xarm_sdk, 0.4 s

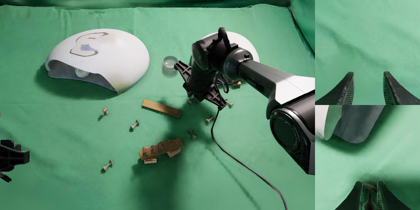R 408 -117 24, 12 5 -99, -73 -68 -12, 15. L 208 282 153, 50 -1 -86, -2 -100 0, 30. Camera -1 -13 681, 50 0 -86, -1 -100 0
right.set_servo_cartesian([408.4, -117.5, 23.8, -173.0, -2.9, -47.4])
right.set_gripper_position(126)
left.set_servo_cartesian([208.3, 282.2, 153.1, -179.7, -30.2, -1.1])
left.set_gripper_position(258)

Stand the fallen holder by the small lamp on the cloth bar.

right.set_servo_cartesian([403.1, -100.8, 36.1, -164.2, -13.7, -31.0])
right.set_gripper_position(94)
left.set_servo_cartesian([208.3, 282.2, 153.0, -179.7, -30.1, -1.2])
left.set_gripper_position(254)
